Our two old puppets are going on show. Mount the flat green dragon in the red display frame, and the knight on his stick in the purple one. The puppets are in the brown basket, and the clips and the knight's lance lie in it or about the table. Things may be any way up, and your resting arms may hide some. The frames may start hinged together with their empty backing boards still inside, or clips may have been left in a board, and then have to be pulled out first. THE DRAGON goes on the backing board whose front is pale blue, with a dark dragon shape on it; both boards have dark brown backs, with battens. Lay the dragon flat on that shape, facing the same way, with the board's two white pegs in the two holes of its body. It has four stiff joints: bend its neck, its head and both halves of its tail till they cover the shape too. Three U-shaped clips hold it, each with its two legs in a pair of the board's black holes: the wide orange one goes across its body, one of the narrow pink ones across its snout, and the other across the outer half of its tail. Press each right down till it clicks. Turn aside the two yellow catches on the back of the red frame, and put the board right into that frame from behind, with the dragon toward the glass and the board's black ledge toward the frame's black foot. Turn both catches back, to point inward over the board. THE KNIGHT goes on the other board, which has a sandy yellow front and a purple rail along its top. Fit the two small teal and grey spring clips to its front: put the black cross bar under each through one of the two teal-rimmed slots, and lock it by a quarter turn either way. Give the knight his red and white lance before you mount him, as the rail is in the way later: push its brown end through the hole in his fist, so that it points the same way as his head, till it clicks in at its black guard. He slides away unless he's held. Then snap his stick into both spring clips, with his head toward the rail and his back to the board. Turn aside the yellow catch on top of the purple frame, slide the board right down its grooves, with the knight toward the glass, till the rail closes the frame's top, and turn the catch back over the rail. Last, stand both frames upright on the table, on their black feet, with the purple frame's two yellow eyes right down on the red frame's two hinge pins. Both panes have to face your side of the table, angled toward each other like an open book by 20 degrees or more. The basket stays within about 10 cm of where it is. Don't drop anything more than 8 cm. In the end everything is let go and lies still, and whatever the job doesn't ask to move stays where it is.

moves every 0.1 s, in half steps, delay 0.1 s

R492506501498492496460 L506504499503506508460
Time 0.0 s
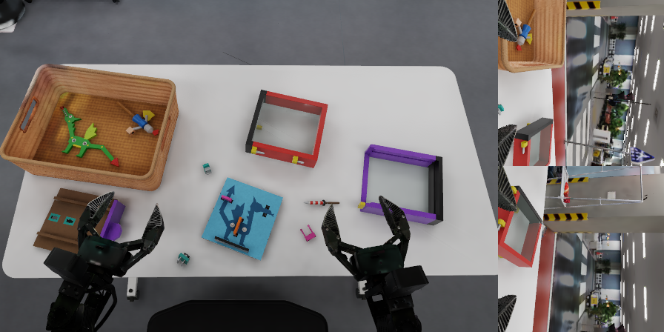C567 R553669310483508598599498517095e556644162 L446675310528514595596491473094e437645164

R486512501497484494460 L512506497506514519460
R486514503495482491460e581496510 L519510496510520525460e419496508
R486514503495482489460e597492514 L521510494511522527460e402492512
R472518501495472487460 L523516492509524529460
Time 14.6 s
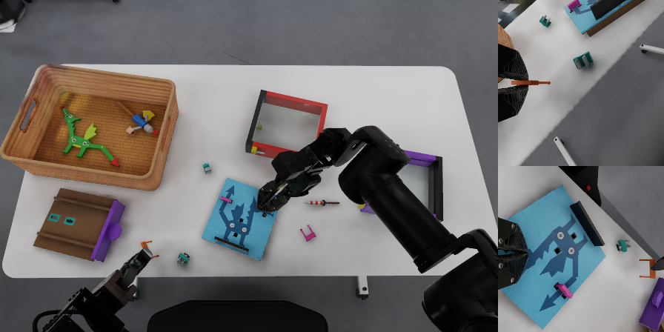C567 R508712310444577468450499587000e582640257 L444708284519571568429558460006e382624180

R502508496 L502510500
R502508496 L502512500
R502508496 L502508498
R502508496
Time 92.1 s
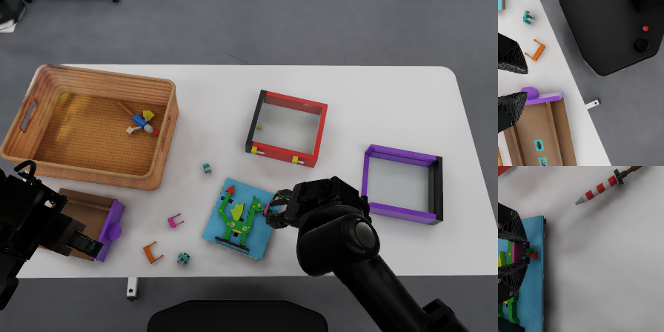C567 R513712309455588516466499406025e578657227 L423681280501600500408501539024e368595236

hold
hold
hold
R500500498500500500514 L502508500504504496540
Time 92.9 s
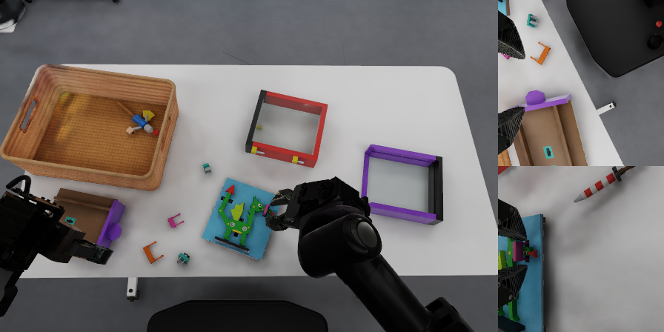C567 R514711308455588515465499406032e579656228 L425685281510599510411504546061e366593229

R508460503e524484521 L515534487522520482500
R506476503e522486518 L516536483522520482500
R504488504 L518538480520518480500
L518538478518518480500
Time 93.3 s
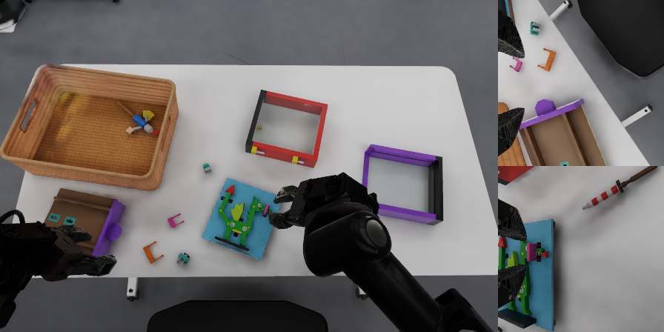C567 R515705308455588516465499406032e583654230 L428692282525593525420505559063e365588216

L516540478518520482500
L516540480520520482500
L512542479520518480500
L510542479518516482500
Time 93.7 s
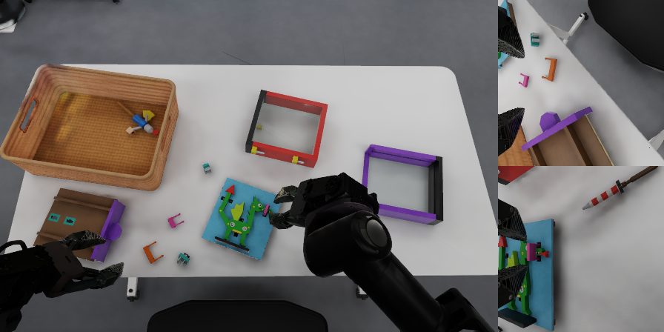C567 R515705308455588516465499406032e583653230 L433698281543583536431505572063e365585210

Re509492509 L506540481514514485500
Re511492509 L505528486509510489500
L501524490509508491500
L505520492509508491500
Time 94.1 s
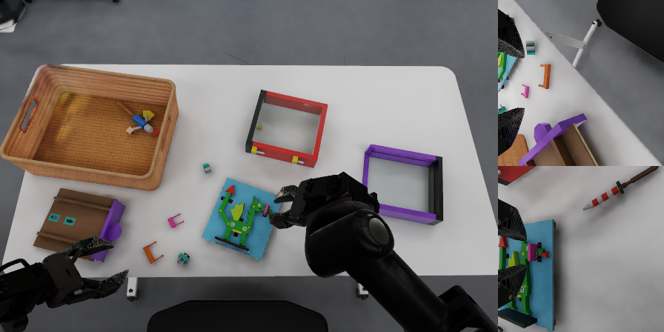C567 R515705308455588516465499406032e584653231 L434704279555574540438503579063e364588211

L503522490507508493500
L503518492507508495500
L503518492507508495500
L505516492507508493500
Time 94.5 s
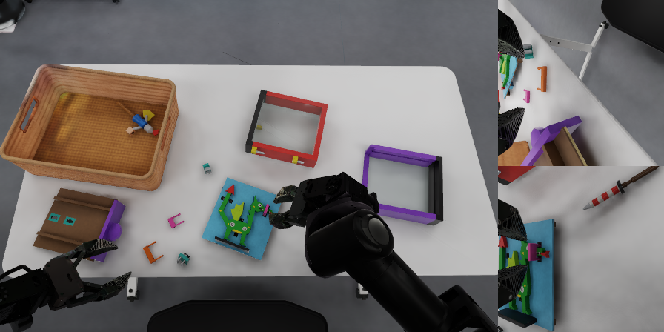C567 R515705308455588516466499406032e584653231 L436707279561568542443501582063e365592214

L503514492505506494500
L499510492
L501504494
L500502496
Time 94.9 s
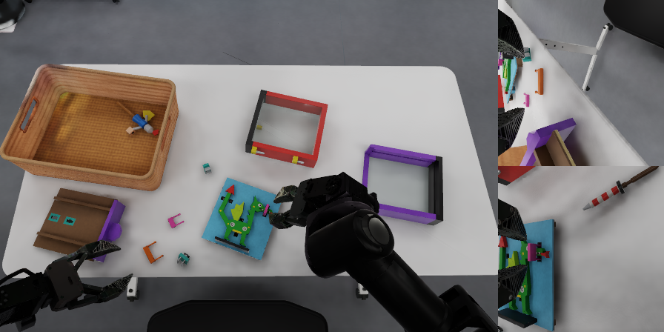C567 R515705308455588516465499406032e585653231 L436709278564564542446500584063e365595216

L500502496
L500502496
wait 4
L513514507500500500495
L523526514500500500495
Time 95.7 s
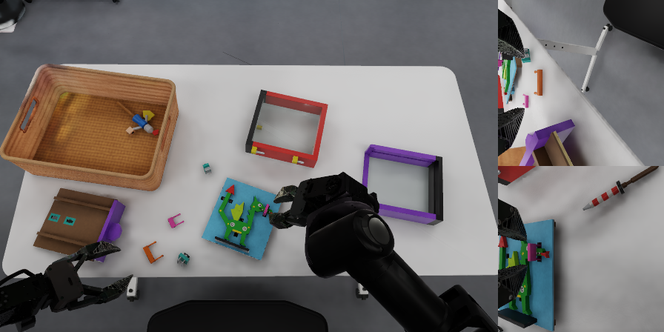C567 R515705308455588516465499406032e585653231 L437709278564564541446500584063e365596216

L525526515
L509516509
L507512507
L509514509
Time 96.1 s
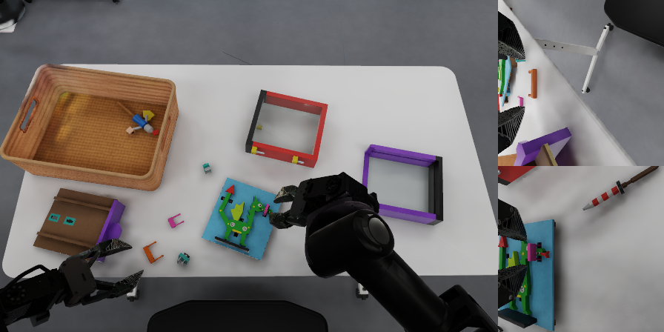C567 R515705308455588516465499406032e585653231 L441713280565564541446500584059e366600220

L513514509
L507512507
L504508504
L504508504
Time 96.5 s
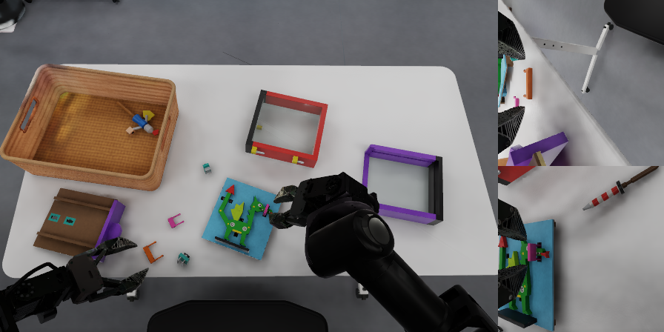C567 R515705308455588516465499406032e585653231 L443715281565564541446500584059e366603222

L505510507
L507512507
L506508505
L502504502500500502460
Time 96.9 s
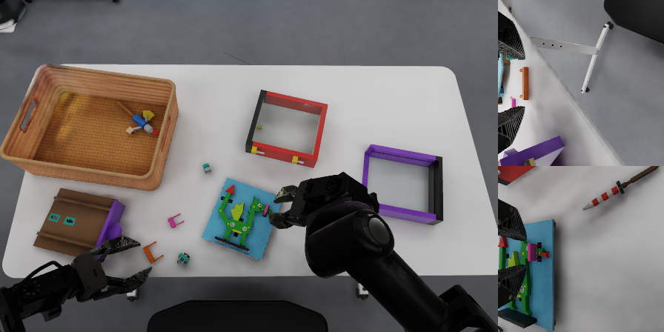C567 R515705308455588516465499406032e585653231 L444717282565564541446500584059e367604223

L498502502500500502460
L500498502500500500460
L500498504500500500460
L500498504500500500460
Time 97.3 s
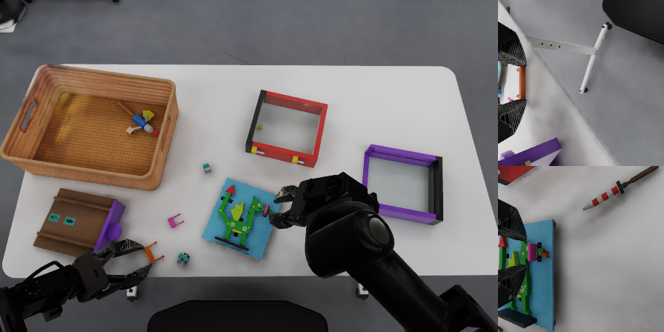C567 R515705308455588516465499406032e585653231 L444718282564565541446500584042e367604224

L500498504500500500460
hold
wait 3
R518490498 L500470500498498500490
R539478494 L502440500
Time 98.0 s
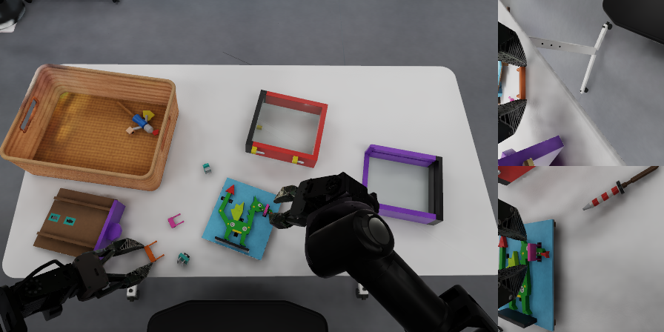C567 R515704308455588516466499406032e585652231 L444717282564565541446501584042e367604223

R532484497 L504452504500498498490
R537480494 L514462505490490497490
R550472487 L520456504480484498490
R555472493 L523450508484488496490
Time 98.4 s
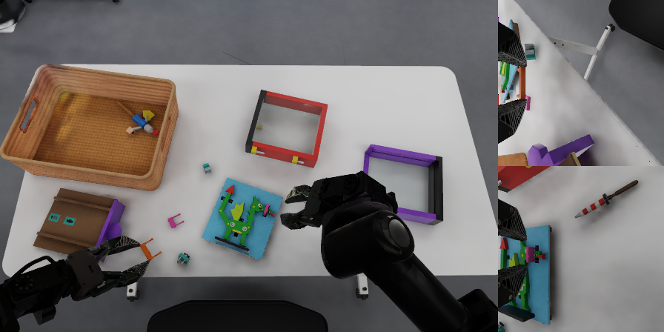C567 R523700306455588516466499406032e591650229 L445708283562568540441506581042e365597219

R551472491 L523454510486488497490
R558468488e548468481 L519456508480484498490
R559468492e546468481 L523454510482484498490
R561468494 L521458512484484498490
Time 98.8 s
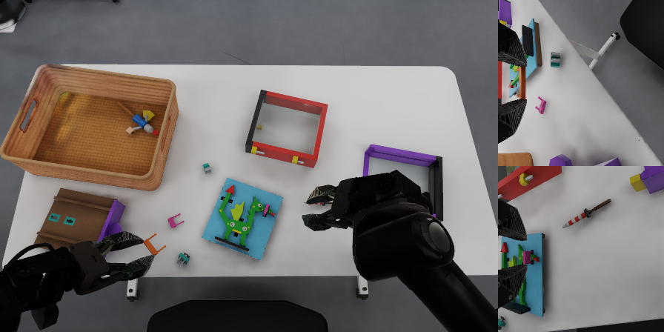C567 R534694305455588516466499406032e599645225 L449699284559572537433518572042e365593217

R560468488 L521462508482484498490
R559470490 L519466510484486498490
R557468492 L523468512482484498490
R562466488 L525472513478480498490
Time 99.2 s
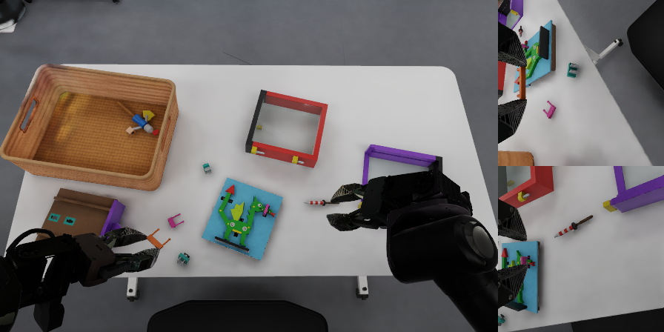C567 R546687303455588516466499406032e606640220 L453692285555576533425529559042e365592218

R549476493 L521478510486488497490
R539482494 L521484510482486498490
R535482491 L523488510474478497490
R526486497 L528488517474476497490
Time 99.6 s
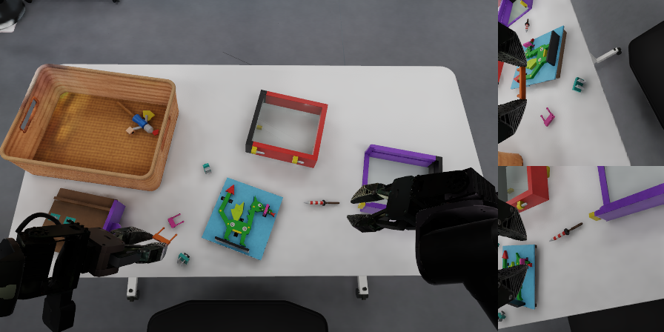C567 R555682301455588516466499406032e610636216 L458688286553580528419539543042e365594223

R510496497 L525498515472476497490
R500502496 L527500515472478497490
L524502517472476497490
L527502515472476497490
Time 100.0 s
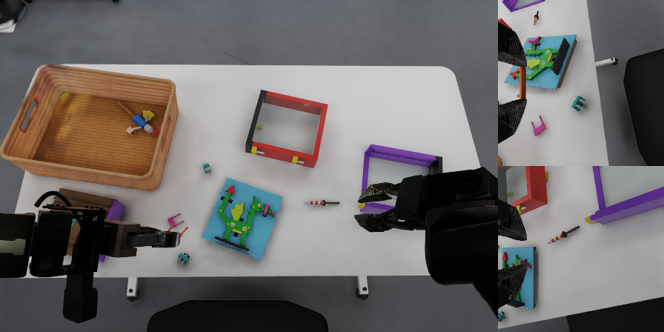C567 R557681301455588516465500406032e611635215 L463687288551584519414547519042e368598232

L527502515472476497490
L527502515472476497490e517532532
L525502515472474499490e517532528
L527504511470474497490
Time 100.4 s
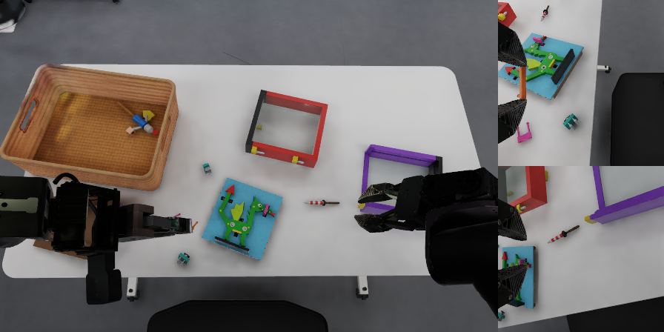C567 R557681301455588516465499406032e611635215 L469687290550586510414550494042e371603239

L527502511472476497490
L525504513472474497490
L527502513470474497490
L527504511470476499490
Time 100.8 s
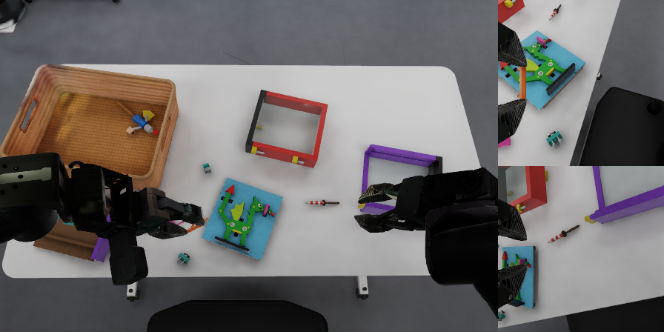C567 R557681301455588516465499406032e611635215 L475687292551586501419548467042e374607245

L527504511472476499490
L527504511472476497490
L527506513470474497490
L527512511470474497490
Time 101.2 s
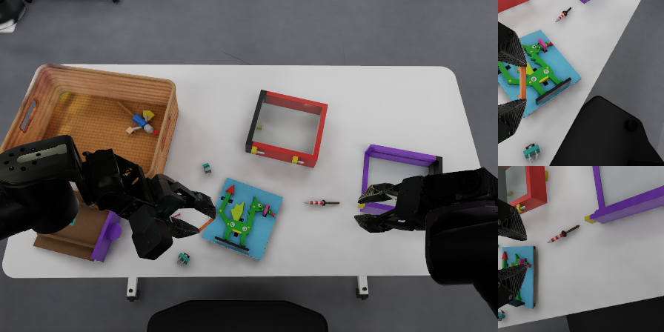C567 R557681301455588516465499406032e611635215 L481687294553584492428540444042e378611250

L527516509470476497490
L525526509470476499490
L525532511470476499490e529538515
L527538509470476497490e531542511
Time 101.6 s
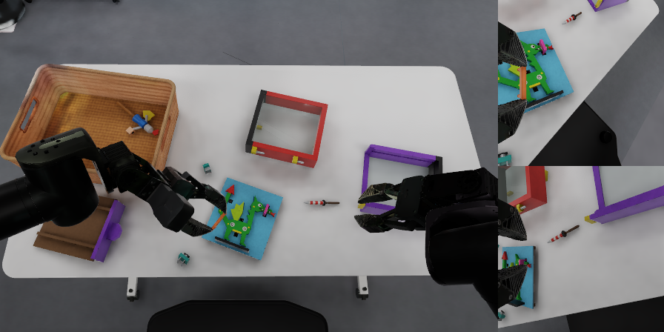C567 R557681301455588516465499406032e611635215 L487690296557580484440527425042e383616255

L527542509470474497490
L516530506482484500490
L512526505486488501490
L514528505484486498490
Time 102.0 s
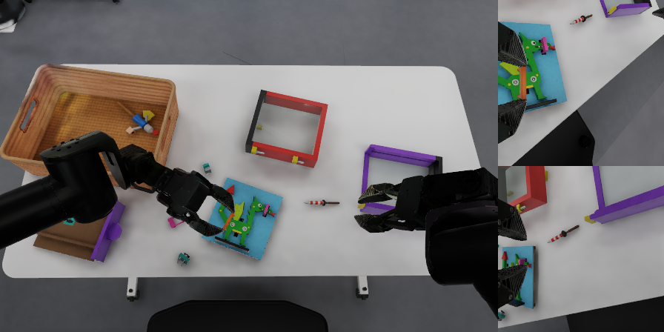C567 R557681301455588516465499406032e611635215 L491697297561576479452514413042e389622257

L514530503484486498490
L510524503486490499490
L506514503492494499490
L504512500494494501490
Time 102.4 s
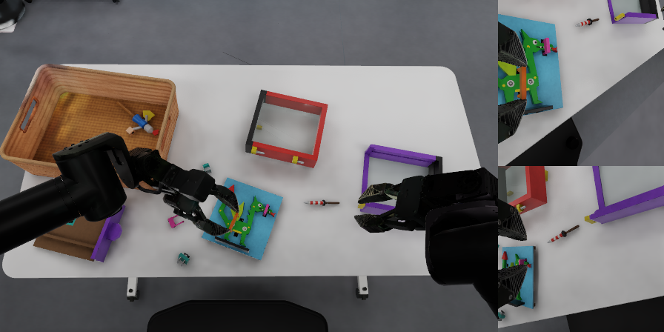C567 R557681301455588516465499406032e611635215 L494701298564573477459507409042e392625258

L506514501492494501490
L508516501492494499490
L506516503492494499490
L506516503492492499490
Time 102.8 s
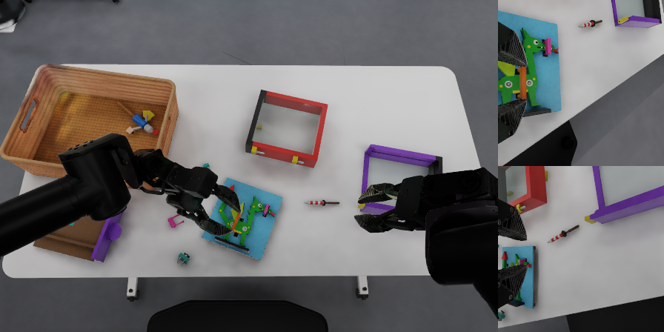C567 R557681301455588516465499406032e611635215 L495703299565572476463502407042e393627258

L504512500494494499490
L500508498
hold
hold
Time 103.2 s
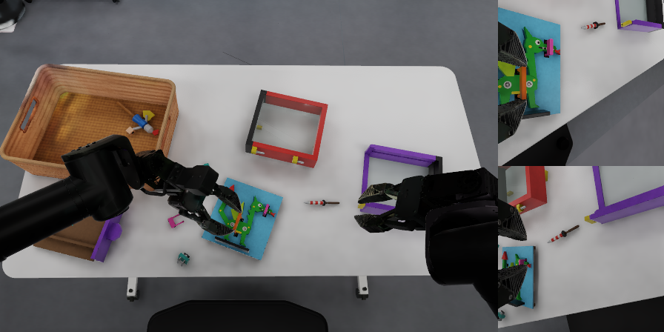C567 R557681301455588516465499406032e611635215 L496704299566571476466500406042e394628258

hold
L502506496
L507508493
L505512494
L500514496
L500510498
